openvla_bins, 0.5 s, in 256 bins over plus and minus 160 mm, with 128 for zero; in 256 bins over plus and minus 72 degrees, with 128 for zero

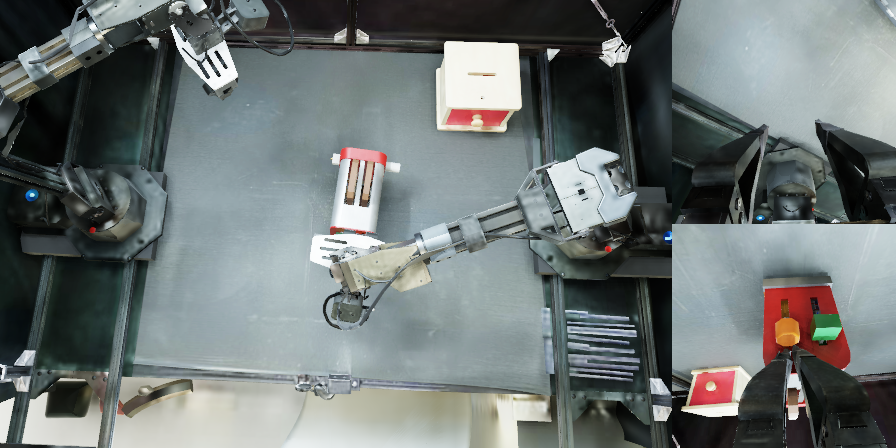R 44 27 933, 7 -16 98, -98 -17 5, 0. L -202 -240 872, 8 22 97, 53 81 -23, 41. Camera 1035, -1 -26 -97

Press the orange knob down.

128 130 136 128 128 128 0 128 128 128 128 128 128 177
